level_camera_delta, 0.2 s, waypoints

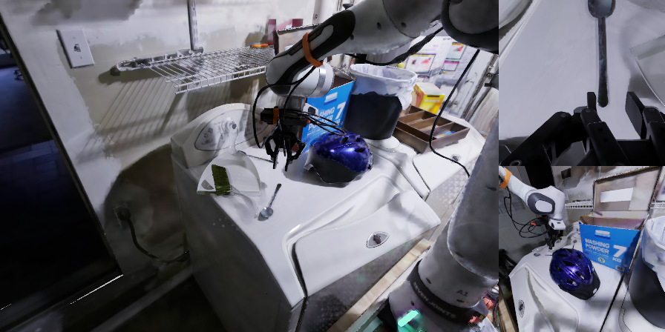R 111 480 673, -9 93 -35, -93 5 37, 35. Camera 561, 1 58 81, 100 -2 0

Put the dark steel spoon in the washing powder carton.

R496523489500497505499
